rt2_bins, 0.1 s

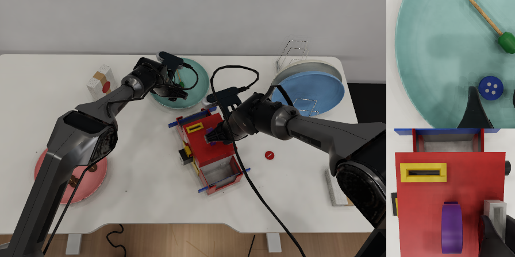R 336 -104 140, 24 9 -97, 37 -93 0, 15. L 536 55 26, 31 -16 -94, -43 -90 1, 39. Camera -2 1 854, 44 -2 -90, -1 -100 2

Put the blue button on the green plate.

0 128 128 128 128 128 128 255 128 128 128 128 128 128 152
